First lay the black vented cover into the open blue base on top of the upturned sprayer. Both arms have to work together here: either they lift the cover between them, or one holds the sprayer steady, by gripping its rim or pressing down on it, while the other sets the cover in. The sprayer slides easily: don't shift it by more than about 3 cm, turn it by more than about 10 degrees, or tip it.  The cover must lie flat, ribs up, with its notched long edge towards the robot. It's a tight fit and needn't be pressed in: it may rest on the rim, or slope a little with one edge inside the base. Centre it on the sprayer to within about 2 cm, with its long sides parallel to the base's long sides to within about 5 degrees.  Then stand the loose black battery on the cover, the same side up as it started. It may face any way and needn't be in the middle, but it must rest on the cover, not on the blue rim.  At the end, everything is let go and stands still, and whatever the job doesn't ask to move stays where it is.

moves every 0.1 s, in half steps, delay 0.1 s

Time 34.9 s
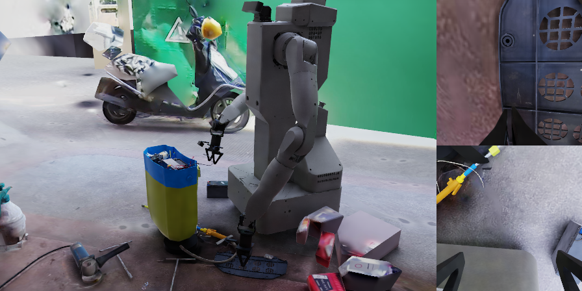C520 R490718771482595474466518592089e564633865 L528785619490597478529524593004e589638636

L480498486502506507500
L482500491502504507500
L491502497
L492502499501504503495
L489502500501506503495
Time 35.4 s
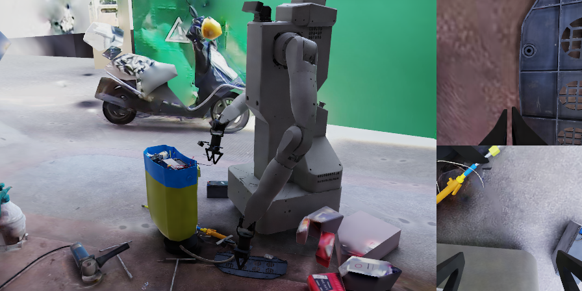C520 R490718771482595474466518592089e564633865 L525784615484596479531525592002e587638636

L486500497501504503500
L485500494500504504500
L488500498
L497500503
L500502506
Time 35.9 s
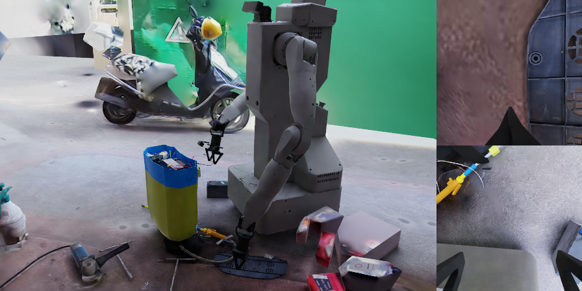C520 R490718771482595474466518592089e564633865 L522784613481596479533526591000e586638636

L500502504
L500502504
L500502506
L500502506
L500502504
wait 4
L495510502499500502500
L488518504496500505500
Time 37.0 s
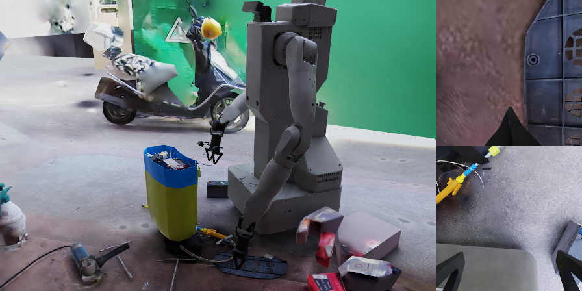C520 R490718771482595474466518592089e564633866 L522785613481596480533526591000e585638637

Re473490516 L479532511495502509500
Re465486519 L470542517494504511500
R497498503 L478540520495502507500
R490496505 L484530520
R496498499 L489520513
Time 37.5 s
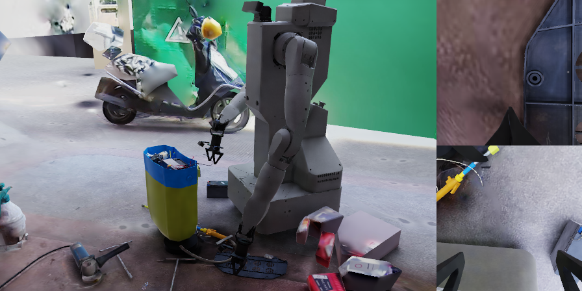C520 R490718771482595475465518592089e560631868 L519793615475594476533531589000e578645649

Re475490510 L493512502
Re472488513 L499506502
R497498503 L503502510
R490496505 L503500516
L503500520
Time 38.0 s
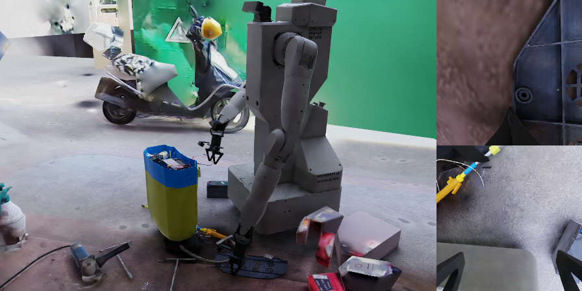C520 R490718771482595474466518592089e556630870 L517795617474594476533532589000e574647655

Re483494506 L499500521
Re480492508 L499502525
L492502523503502497500
R495498502 L482502521504504495500
L479500528507506494500
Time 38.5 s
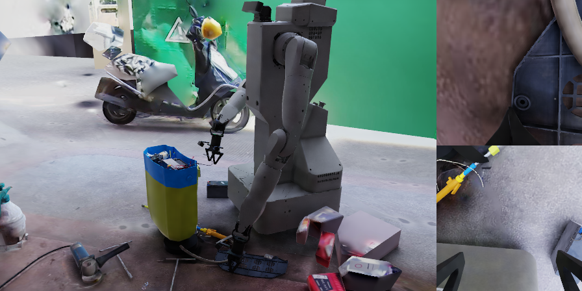C520 R490718771482595475465518592089e554629871 L515795622475594477534531589000e575646654

L482500538507508492500
L488498545509508493500
Re485494505 L498500546507508492500
Re483492506 L504500546507508492500
L511500540507508492500
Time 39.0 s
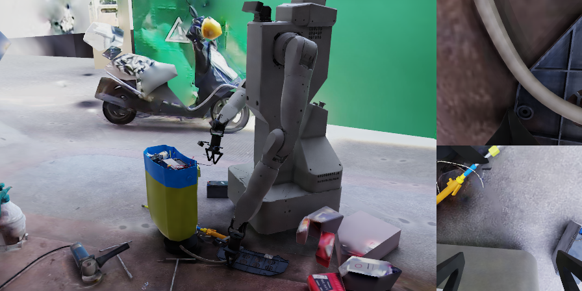C520 R490718771482595474466518592089e553629871 L513795632480597484542523588000e574646654

L514500537507508492500
L517500536505508491500
L518500539506508489500
L520500539506508489500
L522500540508508490500e516502497
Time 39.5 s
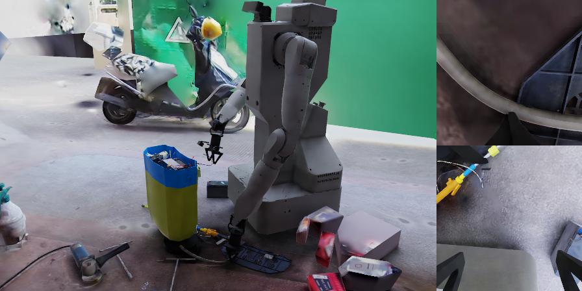C520 R489718771482595475466518592089e552628872 L516795642486599491549515586000e575645652

L522500540507508492500e516502497
L525500537505506491500
Re490496505 L538504535504508489500
Re488496504 L534502534506508489500
L533500533506508489500
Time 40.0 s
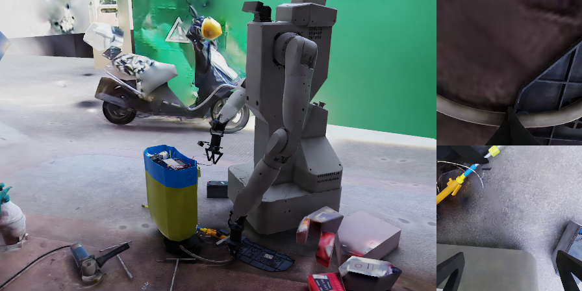C520 R490718771482595474466518592089e552628872 L520795652493600498556506582000e577645651

L534500530503508491500
L535502528503508491500
L534502523503508491500
L531500520503508491500
R503508492 L512490507502504494500
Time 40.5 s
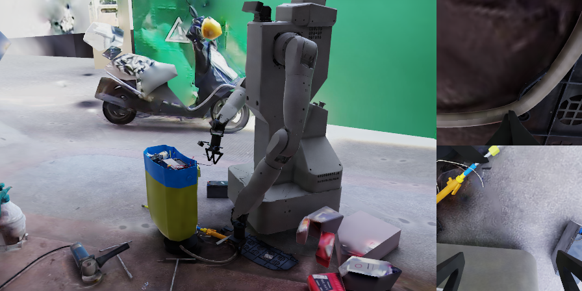C520 R490718771482595475466518592089e551628872 L527795660500600502563498578000e579645649

R506516483499498497500 L495482492
R511532464498496495500 L501470479500492500514
R516544446496494492500 L520462475501486498507
R514536452496496492500 L520466473501486498506
R510534450494496493500 L531484469501484498506
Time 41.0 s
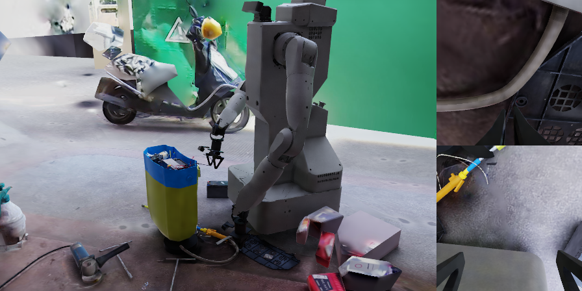C520 R492724764486595473465520591089e550632867 L528788660502600505560495580007e583642643

R510542448494494493500e483528460 L541498475501478496508e545498489
R512550445496494492500e479532454 L554502481504476495505e551500495
R508530456498496495500 L546504491503484497500
R506528455495496496500 L544504491503484497510
R510540450496494494500 L537500482503480499510
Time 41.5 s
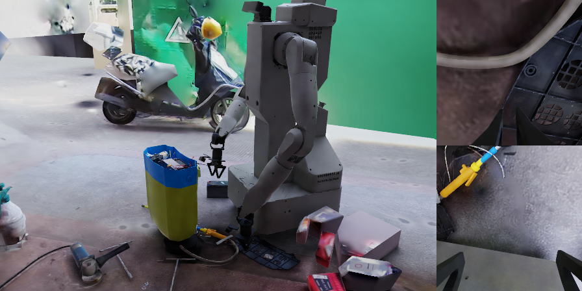C520 R495734753492595469463526589089e547639857 L535787655503600507546492589015e591641640

R514550443496492492500 L537498475503476499506
R513532454496494494500 L532498478501484498500
R511530453496496494500e477516464 L537500482503484499510
R512538451498494493500e473518458 L537500482504478500510
R509546446496492492500 L542500479504476500506
